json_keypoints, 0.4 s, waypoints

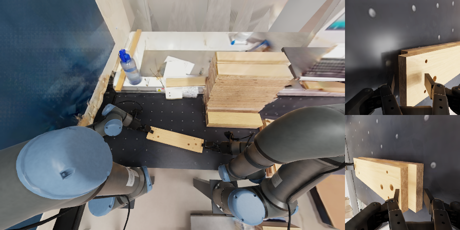R 274 -201 36, 17 75 -64, -14 -62 -77, 41. L 361 180 34, -14 -62 -77, -16 -75 64, 51. Camera 116 -3 811, 44 3 -90, 4 -100 -1
{"right": {"points": [254.2, -291.1, 113.1, 278.5, -182.0, 59.9, 270.0, -220.0, 13.0]}, "left": {"points": [377.0, 254.6, 126.8, 354.7, 152.9, 57.3, 366.4, 206.5, 11.7]}}

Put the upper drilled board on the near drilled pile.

{"right": {"points": [254.0, -291.1, 112.4, 278.3, -182.0, 59.2, 269.9, -219.8, 12.5]}, "left": {"points": [375.6, 250.0, 135.7, 355.6, 159.0, 57.0, 362.7, 191.2, 29.6]}}
